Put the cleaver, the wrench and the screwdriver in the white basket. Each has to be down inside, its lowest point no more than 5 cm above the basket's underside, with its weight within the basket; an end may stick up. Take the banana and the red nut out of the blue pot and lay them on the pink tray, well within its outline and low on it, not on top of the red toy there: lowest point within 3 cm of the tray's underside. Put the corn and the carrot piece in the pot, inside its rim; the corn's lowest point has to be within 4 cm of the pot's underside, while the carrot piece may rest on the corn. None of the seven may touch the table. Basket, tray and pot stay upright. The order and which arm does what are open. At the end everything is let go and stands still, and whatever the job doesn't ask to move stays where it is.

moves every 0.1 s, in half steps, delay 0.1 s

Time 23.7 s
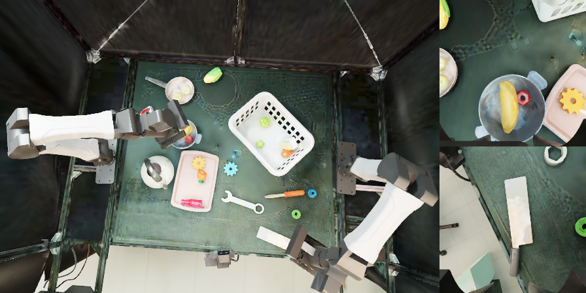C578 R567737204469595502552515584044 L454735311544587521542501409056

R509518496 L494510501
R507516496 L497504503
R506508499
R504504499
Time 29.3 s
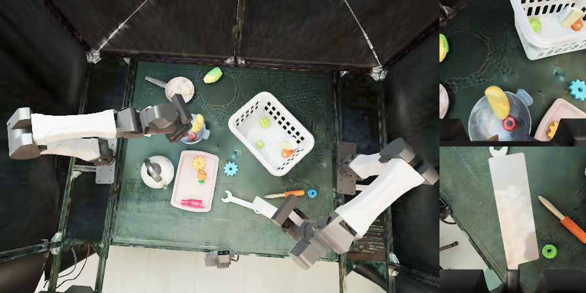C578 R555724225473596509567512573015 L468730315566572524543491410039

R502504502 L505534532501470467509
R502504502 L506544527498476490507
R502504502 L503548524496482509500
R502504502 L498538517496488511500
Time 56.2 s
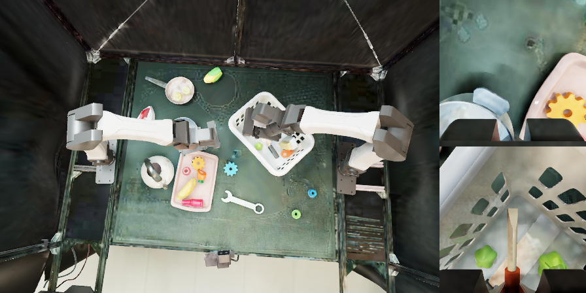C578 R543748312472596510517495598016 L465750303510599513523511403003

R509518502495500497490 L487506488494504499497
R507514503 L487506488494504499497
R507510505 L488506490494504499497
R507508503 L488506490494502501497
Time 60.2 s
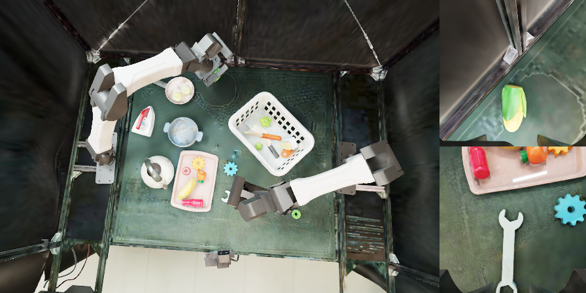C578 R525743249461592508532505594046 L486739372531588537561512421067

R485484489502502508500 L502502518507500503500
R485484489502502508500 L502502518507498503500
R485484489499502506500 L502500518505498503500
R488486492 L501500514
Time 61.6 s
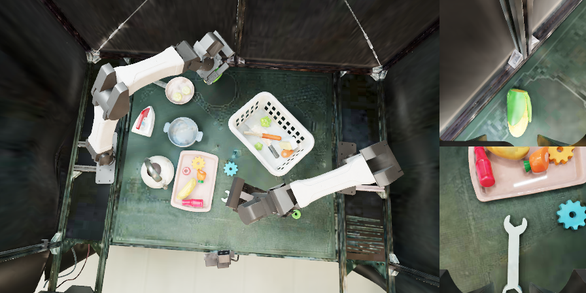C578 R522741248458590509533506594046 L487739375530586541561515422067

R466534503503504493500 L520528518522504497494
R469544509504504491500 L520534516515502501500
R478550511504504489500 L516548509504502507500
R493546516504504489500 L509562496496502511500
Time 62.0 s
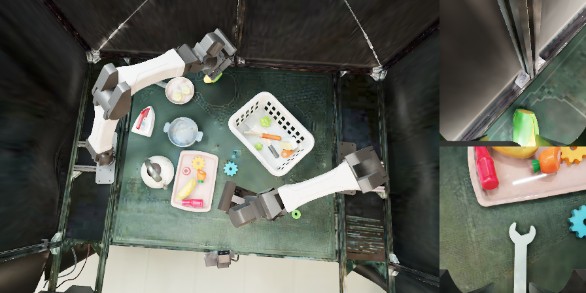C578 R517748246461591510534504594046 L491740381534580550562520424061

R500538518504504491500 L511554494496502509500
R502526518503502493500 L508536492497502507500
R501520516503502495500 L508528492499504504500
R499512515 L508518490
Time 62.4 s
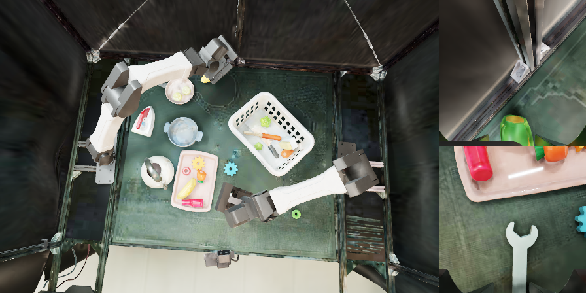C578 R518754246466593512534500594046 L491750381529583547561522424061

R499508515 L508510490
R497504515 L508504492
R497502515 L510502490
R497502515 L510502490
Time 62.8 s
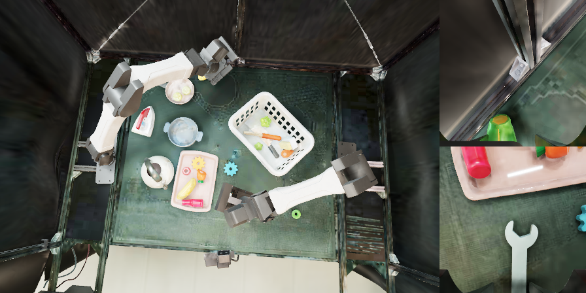C578 R518755247467593513534499594046 L491752381529584547560522423061

R497502513 L508502492
R497502513 L505504493
R498502509 L499504496
R499502504 L498504498
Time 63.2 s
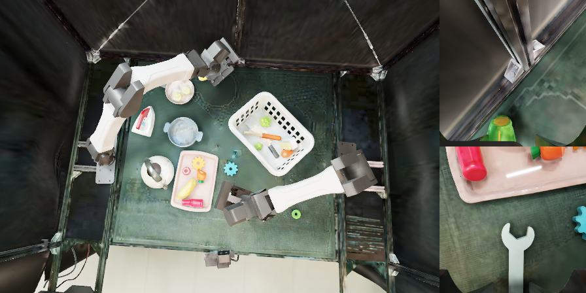C578 R518755248467593513535499594046 L492751380530583547560522423061

L496504499
L496504499
L496504499
L496504499
L496504499
L496504499
L496504499
L498504498
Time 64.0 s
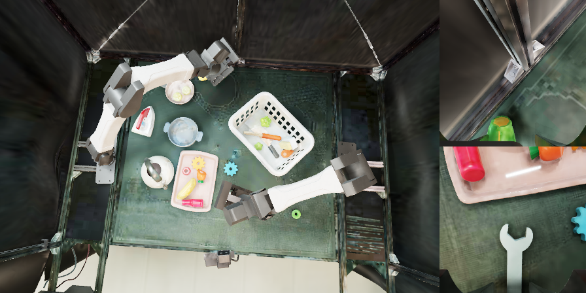C578 R517755248467593514535499594046 L492751380530583547559522423061

hold
hold
R500506502500502498500 L498506498
R501512504 L498512498498500502500
R503514503499502496500 L498514498
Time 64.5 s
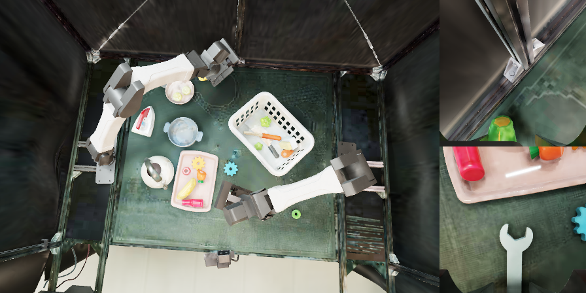C578 R518755248467594514535498594046 L492752380529583547559522423061

R503512503 L498512498
R504506501 L498508500
R504506501 L500506500
R504510501500502498460 L500504500498498502460
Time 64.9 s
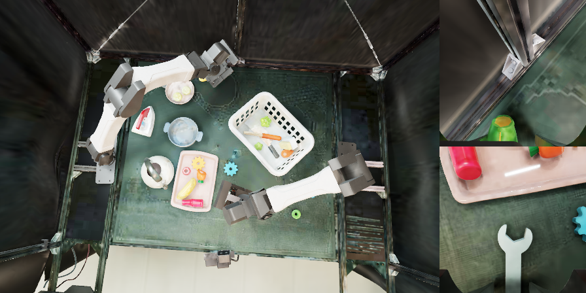C578 R518756249468594514535498594046 L491754380529584546559522423061

R504512501500502498460 L500504500498498502460
R504512501499502496468 L502502502498498500473
R508512500499502496484 L504500501500500500485
R506512501499502496484 L504500501500500500486
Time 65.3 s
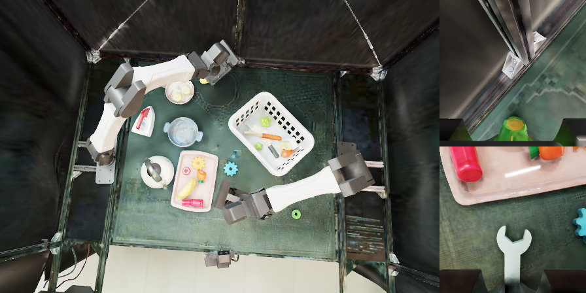C578 R517756249467593514535499594017 L491754380528584546559523423033

R507512503499502496484 L504500501500500500486
R507512503
R507512503
R509512502
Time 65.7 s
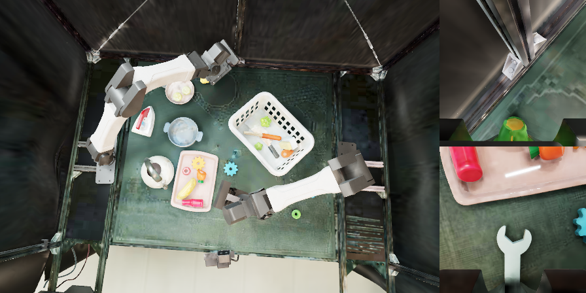C578 R517756249467593514535499594017 L491754380528584546559523423033

R507512503
R504496501498502500490 L502486500501500496490
R500480500497502505490 L504474501503500493490
R493440504495502513490 L509442502506500489490
R487400507492502520490 L511410506509500484490
R493352526493502522490 L499380476510498479490
R500312539494500522490 L487352450511498475490
R503302559494498522490 L469352413511496473490
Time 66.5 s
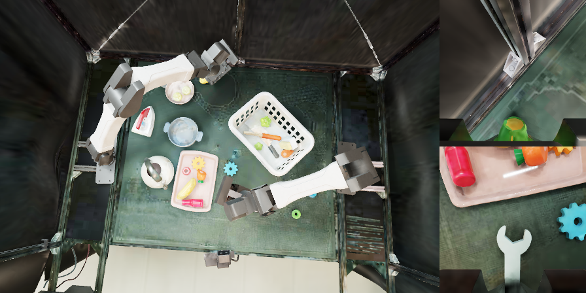C578 R519748253468594515538498593017 L490751378528584546560522423033

R506312574496496519490 L458376390509494476490
R526342599497494513490 L445414381504492481490
R536366611498492511490 L437438379502492483490
R547390621500490510490 L433444381502490483490
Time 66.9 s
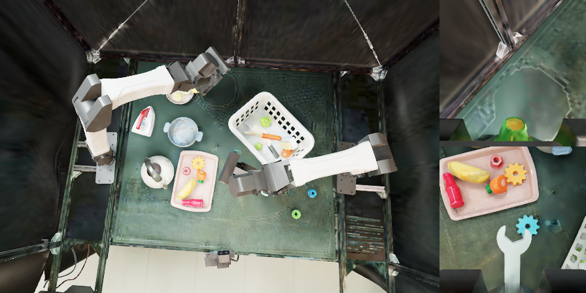C578 R522726268467593516541499591017 L483736360535581547561519423033

R550402626502488510490 L434438383502488481490
R555422629502486510490 L436436385504488481490
R559440632504486507490 L432442386502486481490
R560480626505484505490 L430468386502486483490
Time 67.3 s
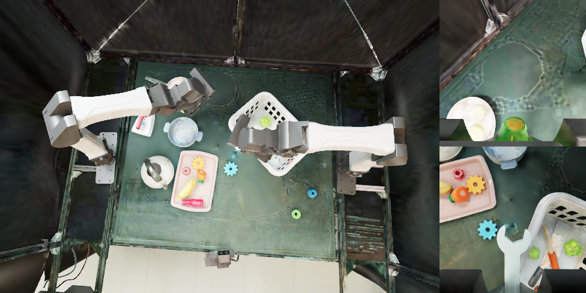C578 R529716293468593518544498590017 L473730338537580546562516423033

R564516617504484501490 L431492388502486483490
R556566588504482499490 L443538418500486492490
R547596567502482498490 L456574450500486498490
R541602530496482493490 L472582484499486506490
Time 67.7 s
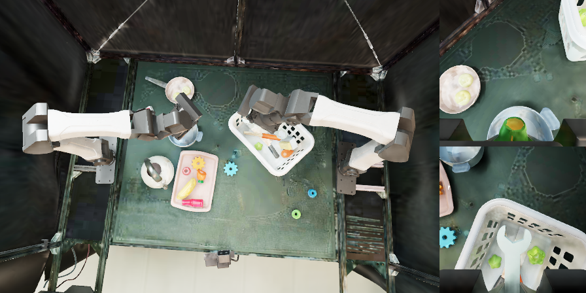C578 R536724315469593520545496589017 L465733320539580546563513423033

R535596511493484487490 L479578498501488514490
R525582494490486484490 L488560503501492514490
R524570487488490482490 L490544502501496512490
R518544488491492488490 L492528502502496508490
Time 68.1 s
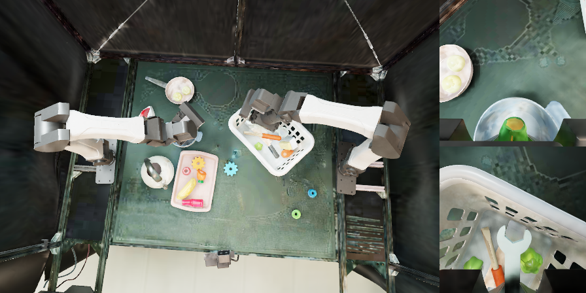C578 R542741319476596515540495591017 L462746318529583547565519426033

R510526490494494493490 L497518503501498506490
R507516492495496497490 L498510502
R507514492495496497490 L503504503502498500490
R507506492 L505496503
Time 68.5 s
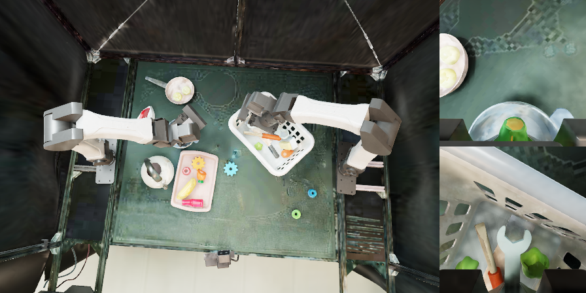C578 R543747318482598512539496592017 L461751318523586546564523426033

R505500493 L507492503503498495490
R503494493 L509486504502498491490
R503494493 L509484504502498491490
R503494493 L509484502502498491490
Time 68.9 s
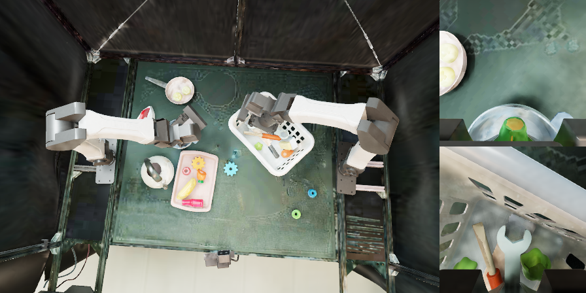C578 R543748318483598511539496592017 L460752318521586546564524427033

R503494493 L509484502502498491490
R503494493 L509486502502500491490
R503494495 L509486502503500493490
R502492498 L504486501503500495490
R498490498 L502490502
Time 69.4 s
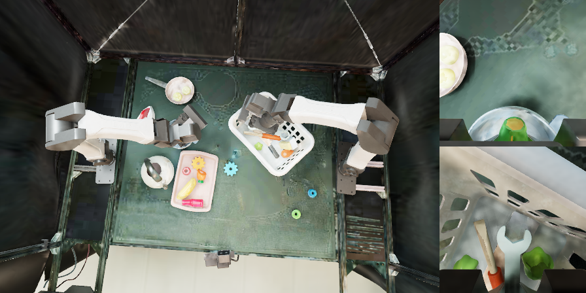C578 R544749317484598509538497593017 L461752318523585547564523427033

R496488501 L502492500
R496488501
R498492500
R498496500
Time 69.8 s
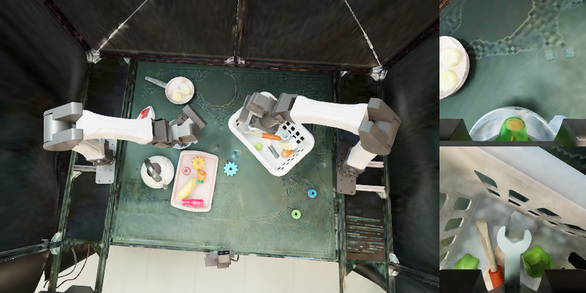C578 R544748317482598510537497593017 L462751319524584548565523427033

hold
hold
hold
R500500500500500500515 L498500500500500500515
R500500500500500500515 L498500500500500500515
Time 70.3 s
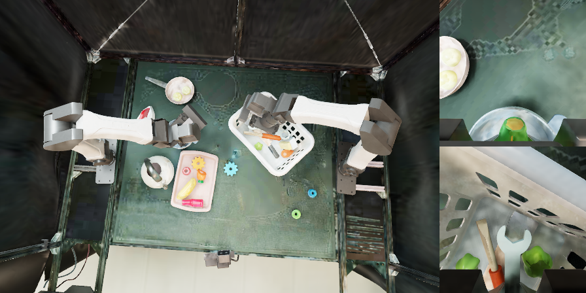C578 R544747317482598510537497593017 L462751319524584548565523427034

R500500500500500500514 L498500500500500500512
hold
R498492500500500502500 L502488500499500494500
R496484501503500505500 L506472501499500488500
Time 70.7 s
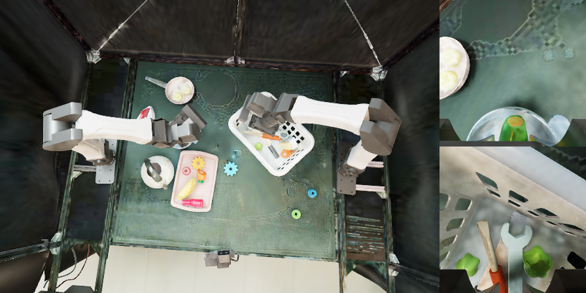C578 R544747317482598510537497593030 L462750319525584548565522427046

R493466504506500511500 L512438491491490477500
R491452504508500517500 L515416483481482471500
R493434504508500517500 L526406449465468471500
R496422501507500513500 L539404416452458467500
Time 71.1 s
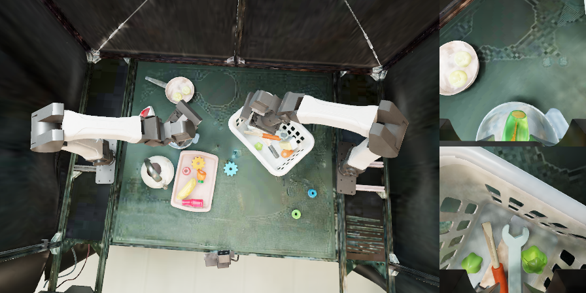C578 R543742318475596513538497593030 L461740317529584547570515430046

R505418497500500500513 L544438384442450468505
R502412500497500495513 L546472361437446466505
R496418501496500493513 L545506351436442469510
R496434501496500493505 L547522349439436472508
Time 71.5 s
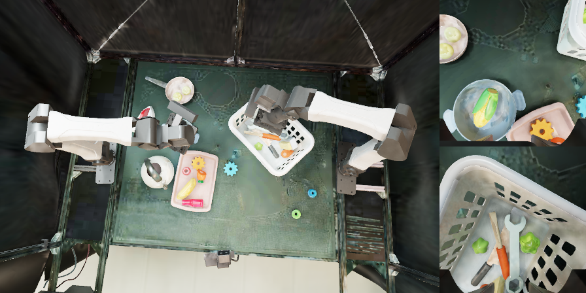C578 R546729316478597512538497593045 L466730301533589533584489447053

R496458501496500493505 L548534361448438478509
R496476501497500495500 L547548377456440487500
R493494504497500495500 L536550412469452499500
R493502504 L532542438478464503500
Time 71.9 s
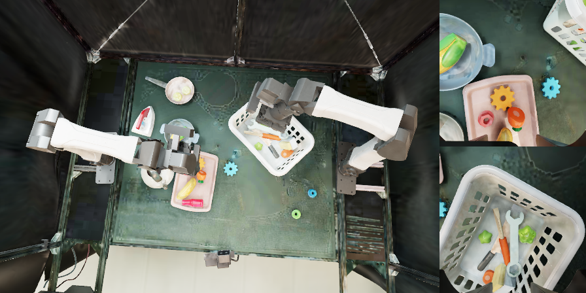C578 R547720316480597511538497593050 L473733279537590521591468474064

R491506504 L527522465486478501500
R493506504 L520512481490488500500
R493506504 L512510489494494501500
R491506504 L510512492497496503500
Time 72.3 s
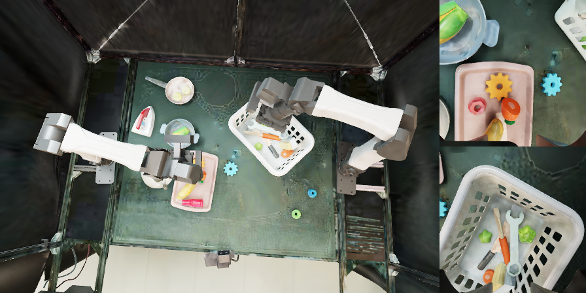C578 R547720316480597511537497593050 L475735274535591520593467486064

R493506504 L508512492
R496502501 L508514492
L505514493
L503508493
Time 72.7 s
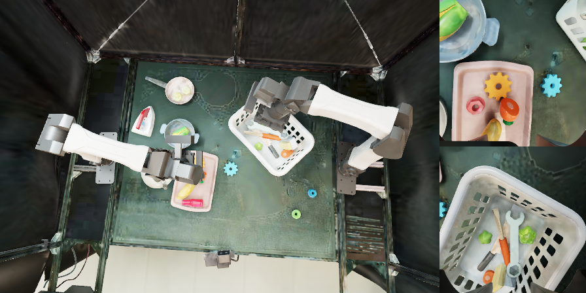C578 R546721316482598510537497593050 L476736274534592521594468488064

L503502495
L503498495
hold
hold
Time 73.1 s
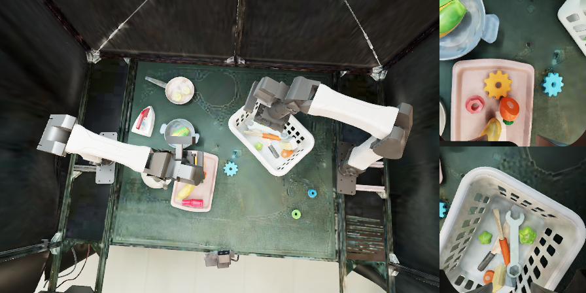C578 R546721316482598510537497593050 L476737273534592520594468488064

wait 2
L512510508501502504500
L523520513503502505500
L531540520507508515500
L533554528511512520500
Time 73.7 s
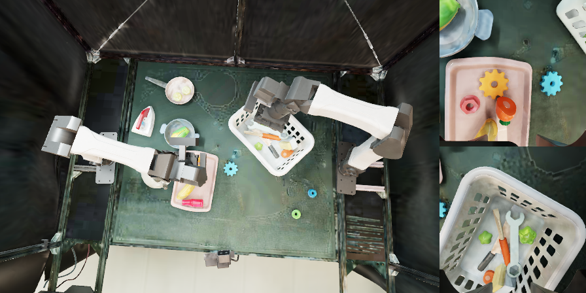C578 R546721316482598510537497593050 L479739272532593520594470487064

L516558527511512522500
L496556521509508521500
L487540515505506515500
L488530513504504511500
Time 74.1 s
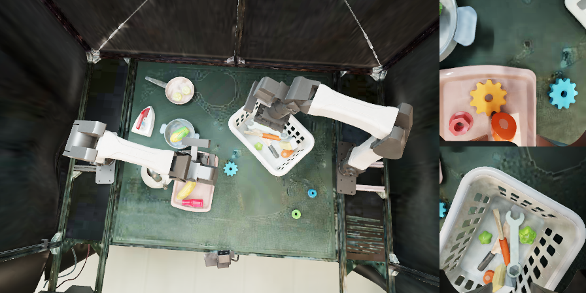C578 R546721316482598510537497593050 L482748275523595522596480482064

L492520512504502509500
L492518512504502507500
L494512511503502505500
L494506511
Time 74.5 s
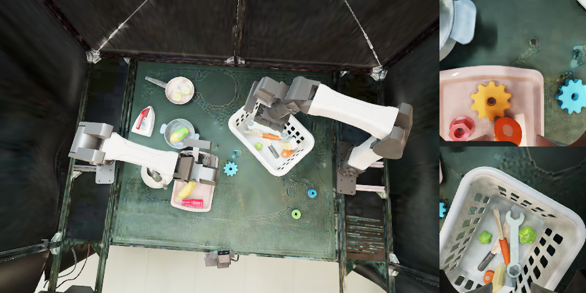C578 R546721316482598510537497593050 L481751275520595523597484481064

L494504511501500504460
L494506511501500504460
L494504511501500504466
L494504511503502503484
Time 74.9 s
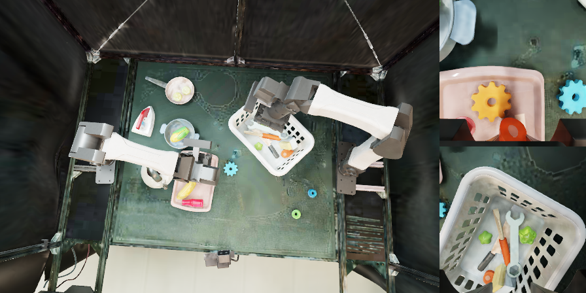C578 R546721316482598510537497593050 L481752275520595523597484481030

L495504507503502503486
L495504507503500503486
L495504505502500502486
L497504505
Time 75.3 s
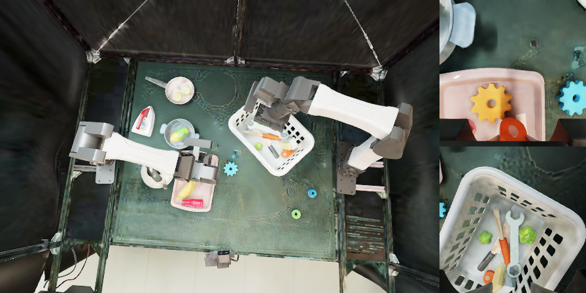C578 R546721316482598510537497593050 L481752275519595523597485481029

L495504505
L495504505
L497504505
L497504503
L497504503
L497504503
L497504503
L497504503
L496504501
L496504501
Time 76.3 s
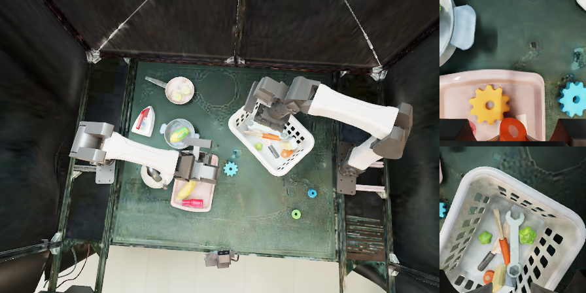C578 R546721316482598510537497593050 L481752276519595524597485481029

L496504501
L496504501
L496504501
L500488500499500496490
L504472499498500492490
L506436507499510484490
L509402514499522476490
L501368543500538473490
L491348563505552474490
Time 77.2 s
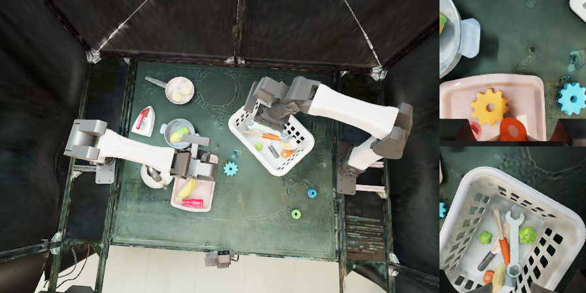C578 R546721316482598510537497593050 L480747279524594524595482476029

L469356582509564484490
L452372588512572491490
L445396594513576493490
L444410598512580491490
